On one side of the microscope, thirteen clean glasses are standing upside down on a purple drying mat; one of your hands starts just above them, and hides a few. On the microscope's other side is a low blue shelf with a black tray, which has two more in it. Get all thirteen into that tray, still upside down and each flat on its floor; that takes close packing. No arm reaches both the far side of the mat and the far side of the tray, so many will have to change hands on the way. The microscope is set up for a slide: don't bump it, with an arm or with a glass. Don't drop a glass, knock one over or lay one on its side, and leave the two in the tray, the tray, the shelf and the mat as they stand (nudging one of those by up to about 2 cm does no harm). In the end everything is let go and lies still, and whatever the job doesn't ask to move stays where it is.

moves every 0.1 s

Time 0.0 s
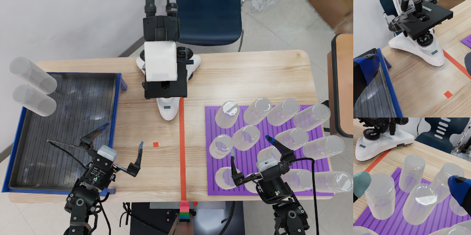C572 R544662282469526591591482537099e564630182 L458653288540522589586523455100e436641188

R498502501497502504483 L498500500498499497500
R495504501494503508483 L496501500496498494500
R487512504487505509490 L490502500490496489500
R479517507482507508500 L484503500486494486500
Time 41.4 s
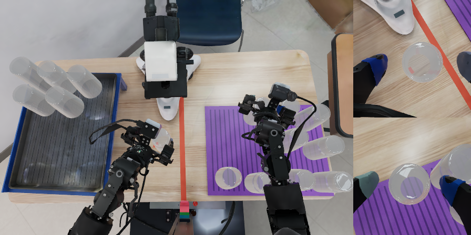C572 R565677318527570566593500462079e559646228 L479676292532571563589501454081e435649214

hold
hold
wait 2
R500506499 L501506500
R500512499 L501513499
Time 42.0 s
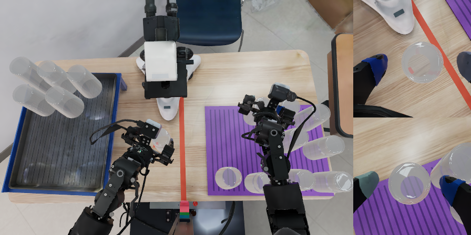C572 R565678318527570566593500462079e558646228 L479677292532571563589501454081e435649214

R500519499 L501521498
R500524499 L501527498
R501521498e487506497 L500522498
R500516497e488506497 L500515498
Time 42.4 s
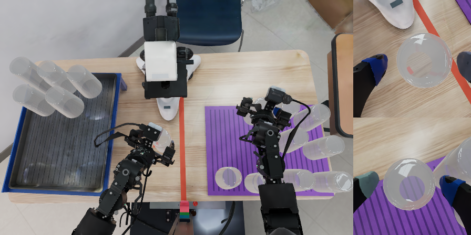C572 R565684318526570566593501463079e555647228 L479686292531571563589501455081e436649212

R500507498 L500506499
R501503498 L501503499
R501502499
hold
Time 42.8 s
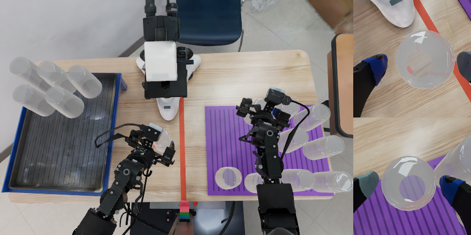C572 R565685318526570566593501462079e554648228 L479687292531571563589501455081e436649212

hold
hold
hold
hold
hold
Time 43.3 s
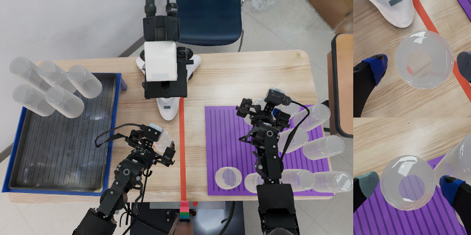C572 R565686318527570566593501462079e554648228 L479687292531571563589501455081e436649212

R500500500500500500466 L500500500500500500464
R500500500500500500466 L500499500500500500464
R500499500500500500479 L500499500500500500476
R499499500500500500487 L499499500500500500486
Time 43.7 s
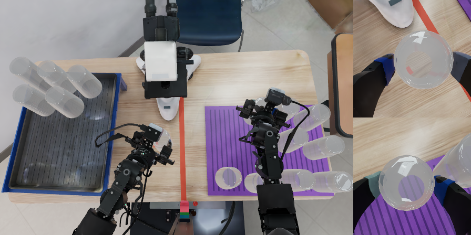C572 R565685318527570566593500462060e554648228 L479687292532571563589501454060e436649212

R498495499500498500487 L498492500500500500486
R497492499500496500487 L497484500500501500486
R486483498501491499490 L488465504501503499490
R478477497501488499490 L476448509502504499490
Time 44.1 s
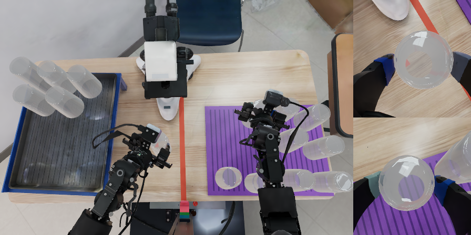C572 R562684315522572566595500469060e555648226 L477682289534575557587497451060e433647213

R463478495502484499490e499502490 L465432517506502500490
R452481494503481499490e496503490 L461429518506500500490
R445490490503480500490 L455433515505497501490
R442495488502479500490 L448437514505493501490
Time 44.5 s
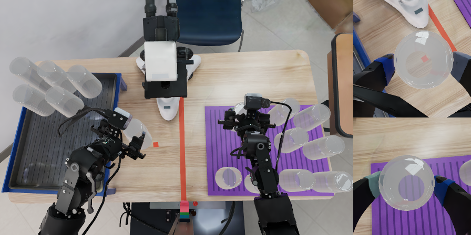C572 R543681311504572569600500494060e554649221 L460659293533575558588497453060e423641217

R443495487502480500490 L439451514505488501490
R442494487502480500490 L433462515505486501490
R442494486502479500490 L427480512503485501490
R443494486502479501490 L424491509502485501490e483480488
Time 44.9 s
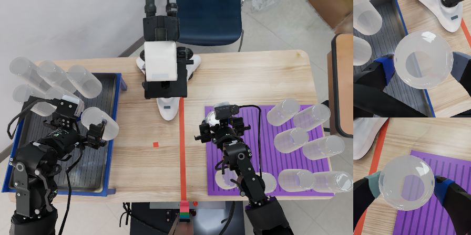C572 R521681304484572568597501523060e552650220 L434647298521572566595500469060e416635217

R443494485502479501490 L424498507501486500490e486482488
R443494485502479500490 L423502504501487501490
R443494485502479500490 L424502504502485500490
R442492487503480501490 L424501503502483499490
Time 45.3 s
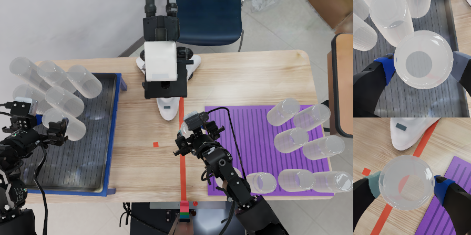C572 R499681297465572560587501549060e549650221 L405651298509574567599500487060e412629214

R448494488502482501490 L425499505502482500490
R451496489502483501490 L425496507503480500490
R462498493502487501490 L437496507503483500490
R469498495502490501490 L448497505503486500490
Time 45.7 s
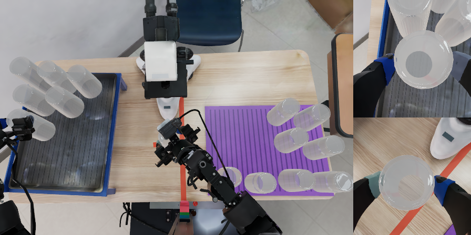C572 R482682291453572551575502567060e544651224 L378654299492574566599500512060e410625219

R479498498503493501490 L465496504502491500490
R485496501503496501490 L476494503503494501490
R492495503502498501490e502498509 L489492504503497501490
R496494505e504498509 L495491504503499501490
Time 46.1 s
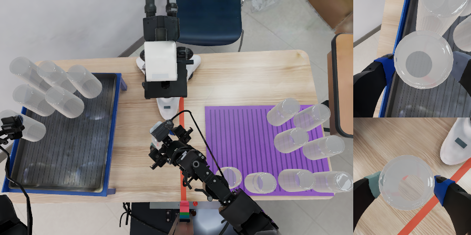C572 R477683290450572549571502570060e543651226 L370655299487575565598501519060e409623222

R499493506503500501490 L498490504
R500495505 L497490504503500500490
R499494504 L497491503
R499494504 L498490503503500501490
